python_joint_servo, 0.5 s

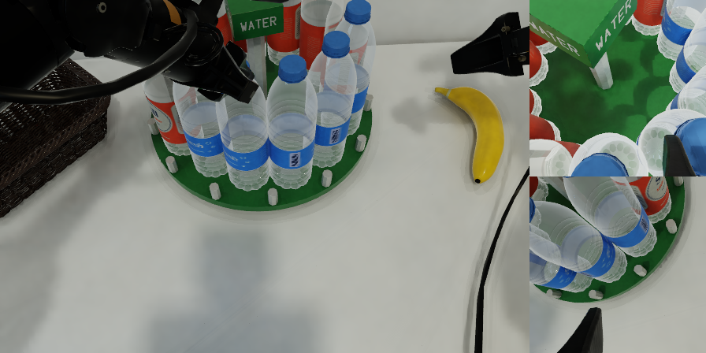R joints -13 84 -69 43 67 -46, 349 -225 251, 43 52 -73, 43 -83 -34, 100. L joints -35 88 -79 -6 47 14, 340 56 252, 46 -40 -79, -68 -73 -4, 30. Camera -8 10 587, 54 3 -84, -1 -100 -4
right.servo_j([-0.220, 1.461, -1.208, 0.742, 1.171, -0.799])
right.gripper.move(0.100)
left.servo_j([-0.614, 1.543, -1.375, -0.108, 0.817, 0.248])
left.gripper.move(0.030)

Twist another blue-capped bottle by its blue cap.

left.servo_j([-0.624, 1.560, -1.432, -0.096, 0.825, 0.196])
left.gripper.move(0.019)
